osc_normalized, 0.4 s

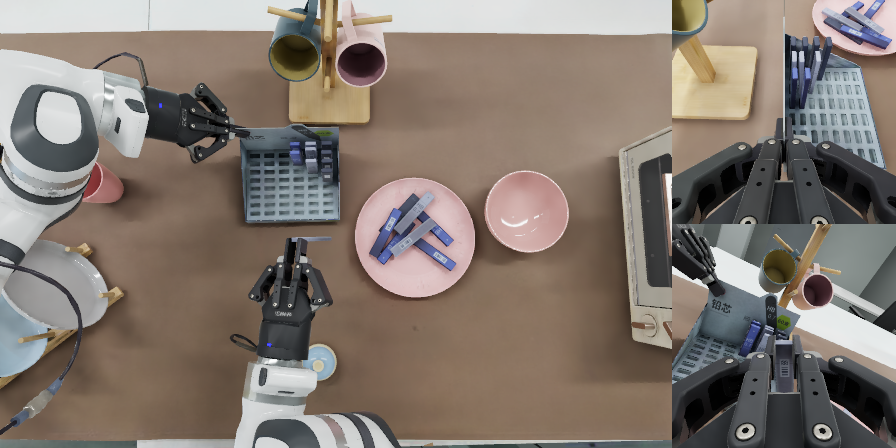R 483 58 186, 98 -11 -14, -4 -90 44, 18. L 683 157 130, 1 -77 -63, -100 -1 0, 3. Camera 439 -1 854, 12 0 -99, -1 -100 0

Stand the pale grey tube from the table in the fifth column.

[0.261, -0.008, -0.076, 0.394, -0.088, 0.060, 1.00, 0.000, 0.000, 0.000, 0.000, 0.000, 0.000, 1.00]
